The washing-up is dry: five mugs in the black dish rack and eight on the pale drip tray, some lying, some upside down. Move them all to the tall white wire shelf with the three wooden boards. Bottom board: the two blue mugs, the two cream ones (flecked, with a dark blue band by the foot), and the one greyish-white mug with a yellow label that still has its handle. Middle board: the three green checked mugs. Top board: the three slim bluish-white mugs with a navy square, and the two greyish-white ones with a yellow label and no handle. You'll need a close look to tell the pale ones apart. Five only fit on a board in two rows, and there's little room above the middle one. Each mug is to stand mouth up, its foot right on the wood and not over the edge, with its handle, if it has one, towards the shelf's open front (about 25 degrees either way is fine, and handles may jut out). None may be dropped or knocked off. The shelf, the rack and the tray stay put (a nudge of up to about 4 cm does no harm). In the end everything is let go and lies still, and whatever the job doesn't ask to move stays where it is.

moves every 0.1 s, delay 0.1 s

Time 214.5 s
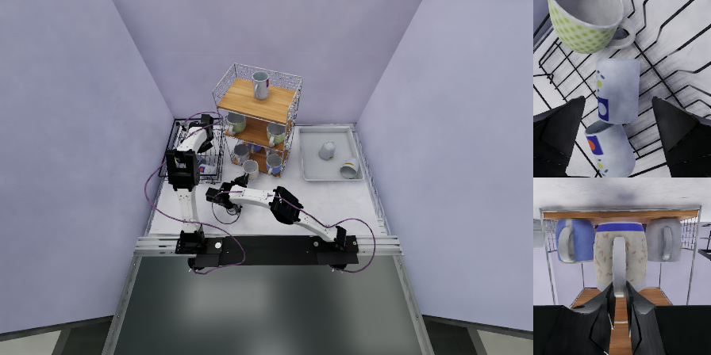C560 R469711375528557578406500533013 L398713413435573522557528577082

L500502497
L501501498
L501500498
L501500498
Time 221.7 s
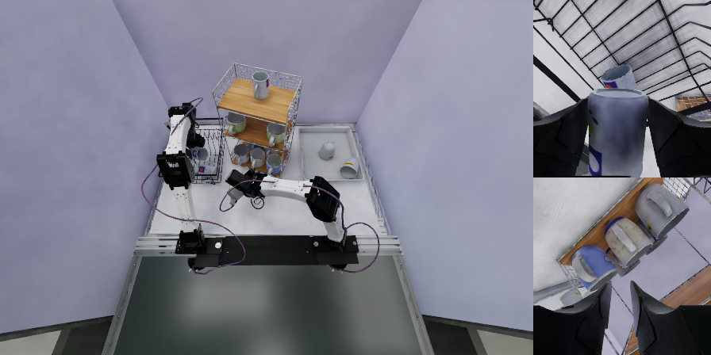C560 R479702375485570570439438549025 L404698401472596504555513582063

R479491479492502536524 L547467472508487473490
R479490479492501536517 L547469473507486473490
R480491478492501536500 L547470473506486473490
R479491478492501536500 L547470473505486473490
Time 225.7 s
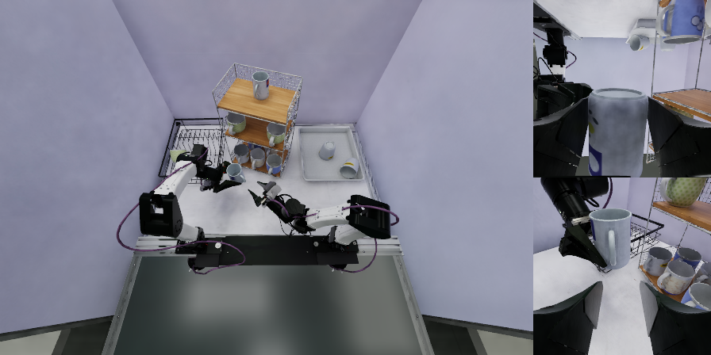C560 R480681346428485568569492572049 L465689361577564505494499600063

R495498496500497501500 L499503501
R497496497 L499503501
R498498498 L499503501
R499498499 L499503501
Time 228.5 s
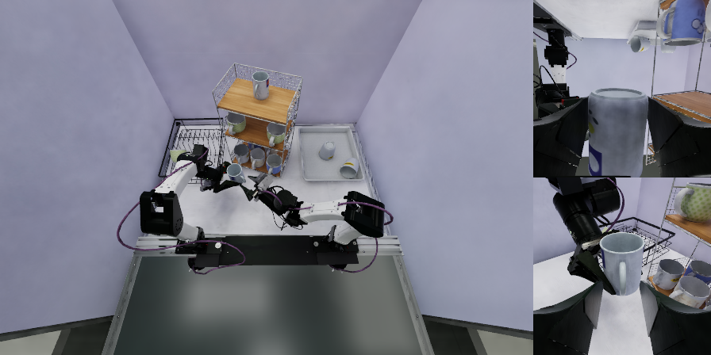C560 R471674350424485563564493576049 L465690361577564504495500600063

R492512510498500497500
R492513510498500497500
R494513508498500497500
R495513506498500497500
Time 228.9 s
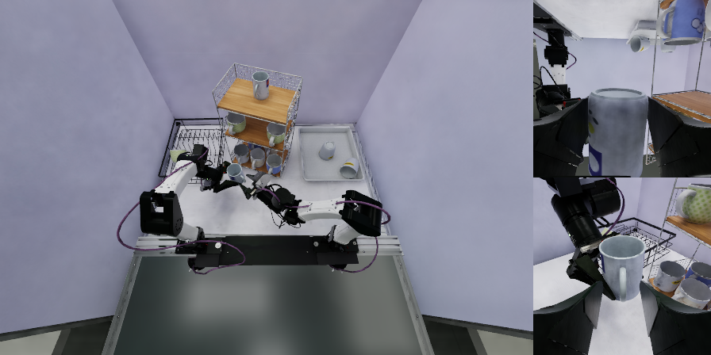C560 R469674352424485563565492576049 L465690361577564504495500600063

R497514504498500497500
R497513504498500498500
R498513504498500498500
R498513504498500498500
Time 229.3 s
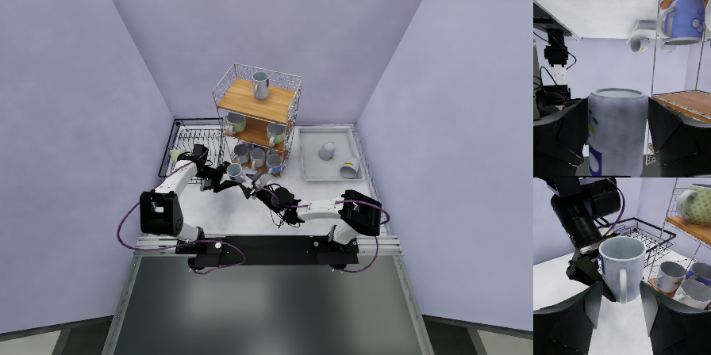C560 R469674352424486563565492576049 L465690361577564504495500600063

R498511504
R499506502
hold
hold
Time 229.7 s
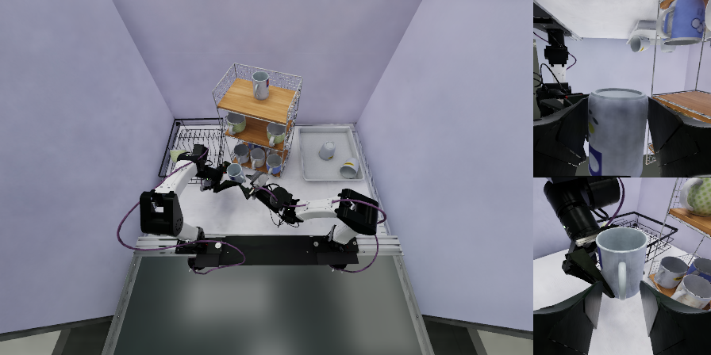C560 R468678353424489564564492576049 L465690361577564504495500600063

hold
hold
hold
hold
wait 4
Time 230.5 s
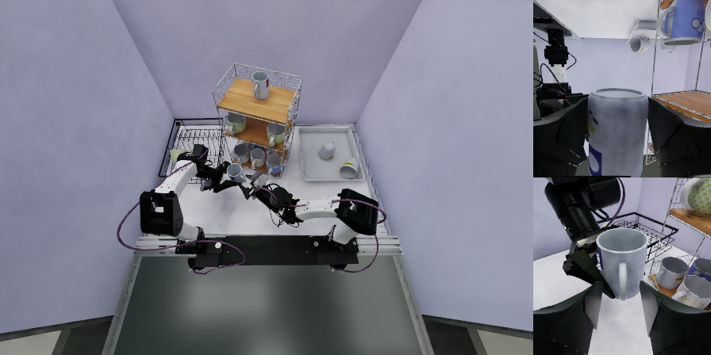C560 R468678353424488563564493576049 L465690361577564504495500600063

hold
hold
hold
R501501500500500499460
R501501500500500499460
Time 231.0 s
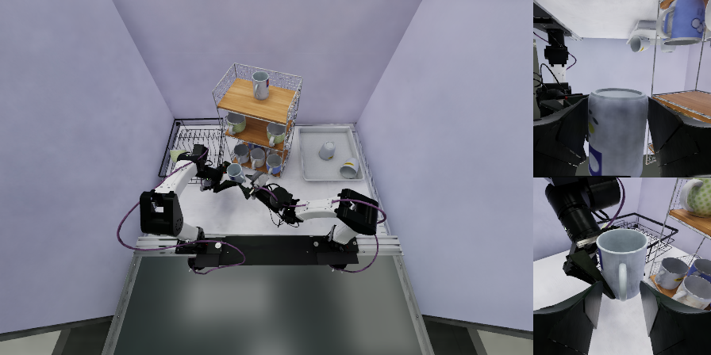C560 R468677353424488563564493576038 L465690361577564504495500600063

R501500500500500499462
R500500499500500499490
R500501500500500499493
R500500500500500499493
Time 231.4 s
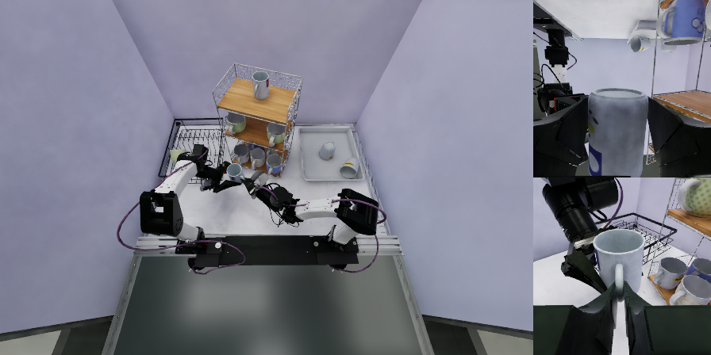C560 R468677354424488564565493576008 L465690361577564504495500600063

R500501500500500499493
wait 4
L500500500500499500517
L500500500500499500517
L500500500500499500516
R500494500
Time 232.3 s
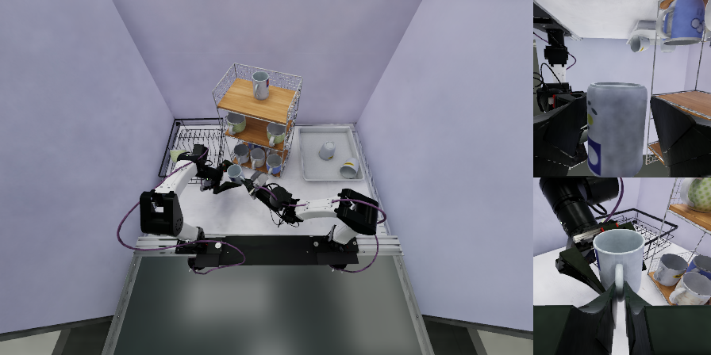C560 R468681354424493564564491576008 L465690361577564504494500600079

R500488500502500505493
R500486500502500506493
R500486500502500506493
R506481500503503505493 L495498495499501500500
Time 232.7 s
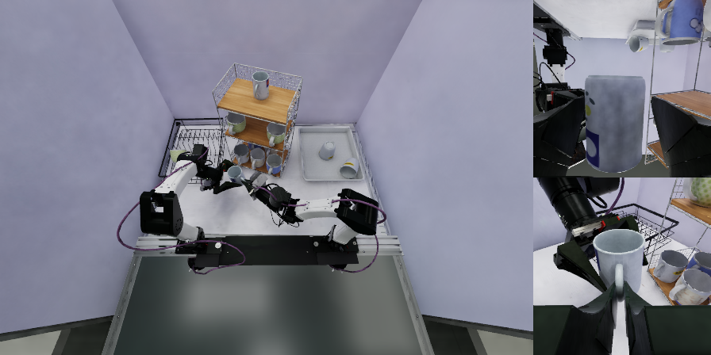C560 R468680354424492564565491576008 L465690361577564505494500600079

R512477501503505504493 L489496492498502501500
R520469503504509504493 L480489491
R526461504505512504493 L472481493500502501500
R523457507505515504493 L472485496504504504513
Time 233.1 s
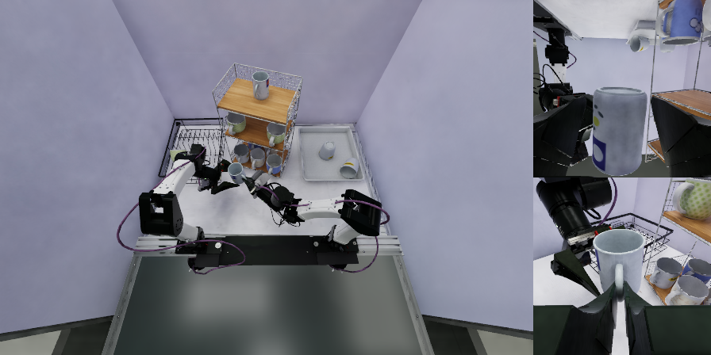C560 R471674354426487566567492574008 L462688361576565505494500600079

R518458510505516504493 L475494495506507508513
R511463512504515502493 L481503494506509510509
R506461513504515503493 L481511496507510513500
R504458513504515503493 L479516499508510515500
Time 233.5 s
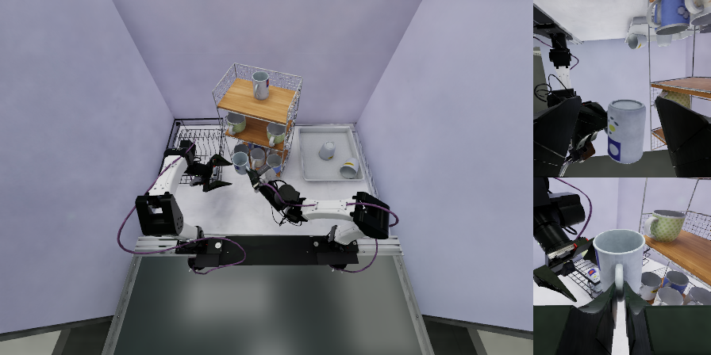C560 R475659357437477574577492563008 L455682361573568509498489599091

R502459512504514503493 L478519500508509516500
R500460513503514503493 L476520502509510517500
R498466514502514501493 L475520502509510518500
R496473513501513500493 L475519503509510517500
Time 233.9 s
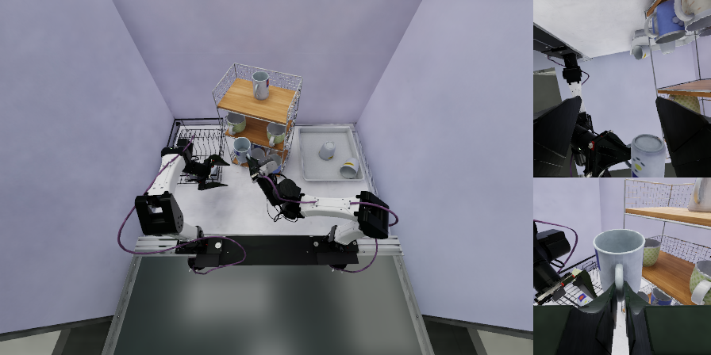C560 R477644360448468579584496554008 L451685362566574511506480598091

R496471513501513500493 L474519504509510518500
R497470513501513500493 L472519504509510518500
R497471513501512500493 L473518504508510517500
R499470514500513500493 L471518506508510518500
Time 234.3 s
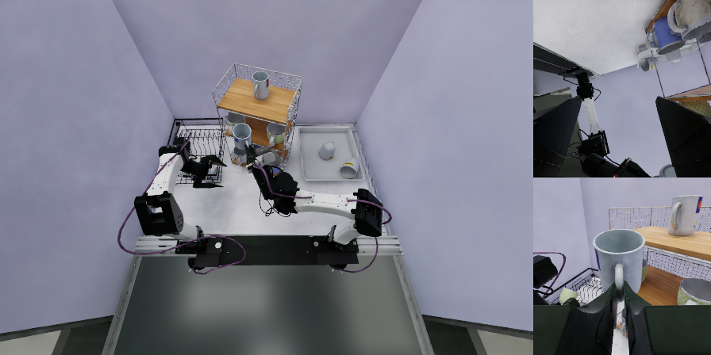C560 R477630364462462584591501541008 L445688362556581514518472594091

R501470515500514500493 L470518507509511519500
R500473516499514500493 L471517508509511518500
R502474520498516499493 L468516509510512520500
R505475524497517499493 L465515510510512521500
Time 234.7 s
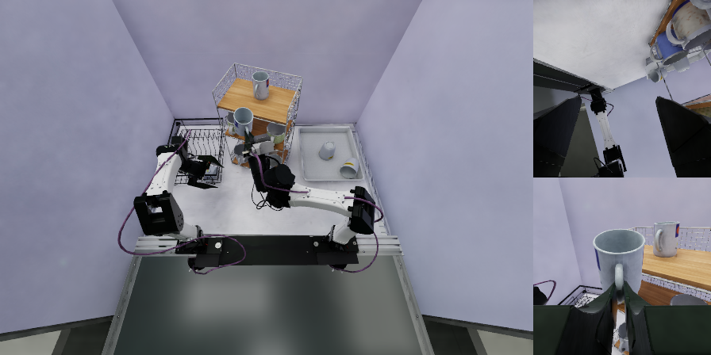C560 R478619367474458587595506531008 L440690363548586516528467590091

R504483522497515497493 L468513510509511519500
R507487526495517496493 L464513511509511520500
R509491529493519495493 L462513512510513522500
R510494535491521495493 L457512515511514525500
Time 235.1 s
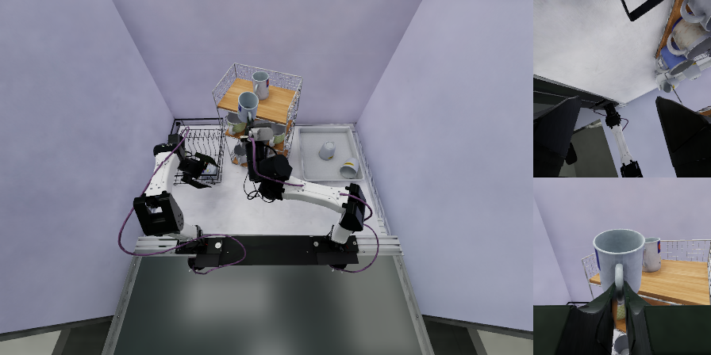C560 R482608372491458590598514517008 L433692365538590521541464584091

R512500538490522493493 L454511517512515527500
R515509539488522491493 L452509518512515528500
R515516539486521489493 L451508519512515528500
R515521539484521488493 L451506521512515529500
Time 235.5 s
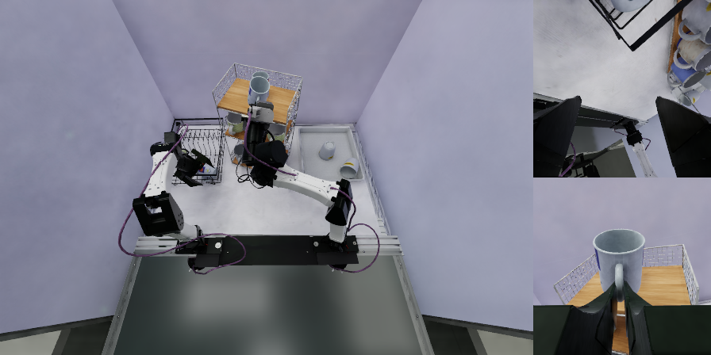C560 R489603382513463592598520494008 L424694368523593528558464573091

R515523538483520487493 L450504523513515529500
R516525538483520487493 L450501525513515530500
R516527539482519485493 L449499526513514530500
R514528537483518485493 L449498528512514531500
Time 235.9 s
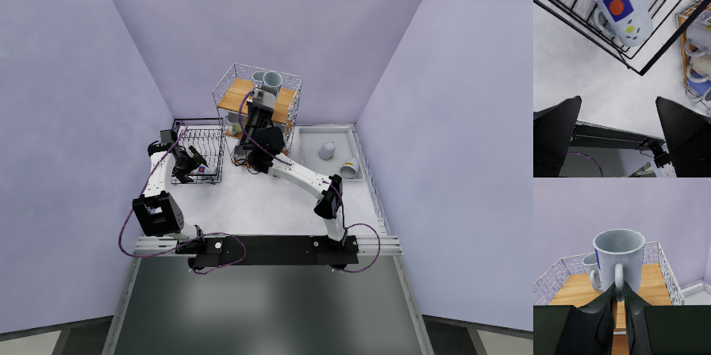C560 R498605394535475590593520469008 L413695373507592538575471559091

R512527536483516485493 L448497530512514531500
R506526532485513485493 L448499533512513532500
R502523528486510485493 L447501535512512532500
R498521523488506485493 L447506538511511532500
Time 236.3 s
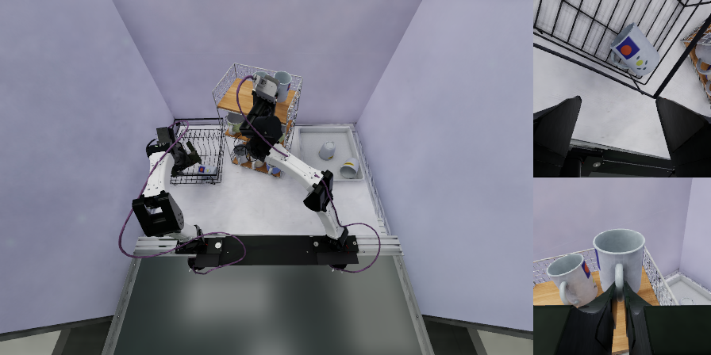C560 R504610402549483585587515453008 L403693381492586550588482545091

R495518519489504486493 L447513539510510532500
R493515515491502486493 L456514532507507526500
R492511512492500487493 L457517532506506525500
R491511511493499487493 L458517535507506525500
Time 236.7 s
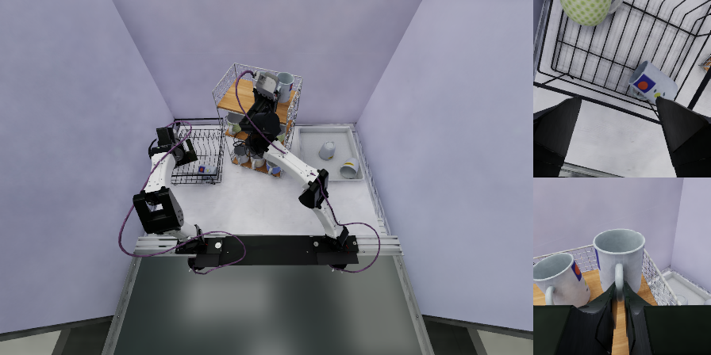C560 R505611405552485584585512449008 L395695389481579558593496536091

R490511510493499488493 L460517532506505523500
R491510510493499488493 L462521529505504521500
R491510510494499488493 L465519525505503520500
R491509509494499489493 L467517523505502518500
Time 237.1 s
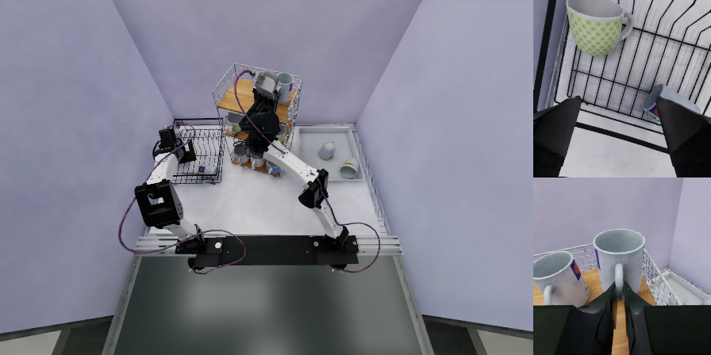C560 R505612405552485584585508449008 L388701398474572564596510528091

R491508508495499491493 L472514518504500515500
R491507507496499492493 L474512515503500514500
R493504505498498494493 L476511512502499513500
R497499502500498497493 L477512509501499512500
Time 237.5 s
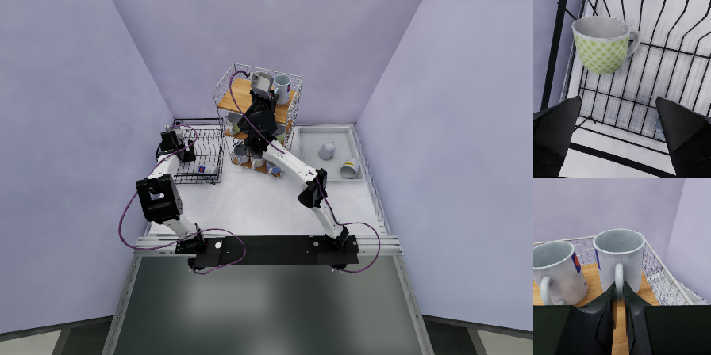C560 R503616407551486585585499448008 L384704402471567568595517525091

R500494499 L479514507500498511500
R501494499 L481513505500498510500
R502494498 L481513503499498509500
R503494497 L482514502499498508500
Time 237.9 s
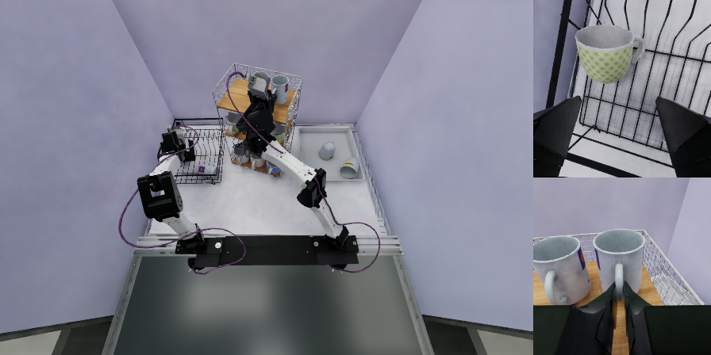C560 R502616408550485585586498450008 L383706405469565569595520524091

R504494497 L482515502499498508500
R505494496 L483515500498497508500
R505493496 L484512499498497507500
R505492496 L485509498499497506500
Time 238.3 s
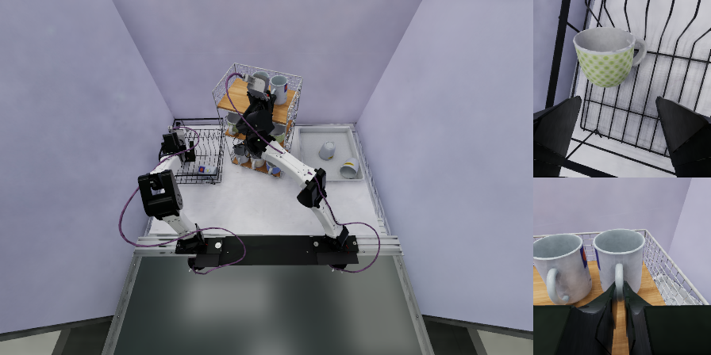C560 R502616408549485586586497450008 L382708405468565569595523522091

R504493496 L486507498499497506500
R503495498 L486508498499497506500
R502497498 L486508498499496506500
R501498499 L487507498499497505500
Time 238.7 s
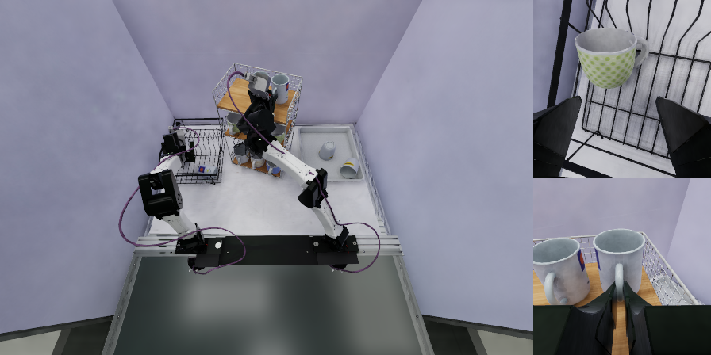C560 R503615408549485586586498450008 L381708405467564569594524523091

R501498499 L491505498499497503500
R501498499 L495501499
R501498499 L498499501
R501499499 L500499501
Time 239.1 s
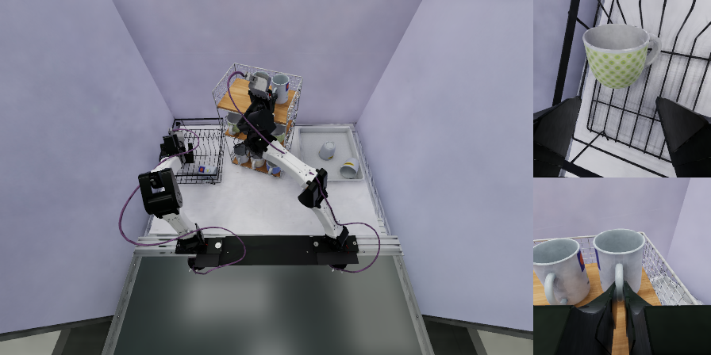C560 R503615407549484586586498450008 L378710405463564567593528525091

hold
hold
hold
R500502501
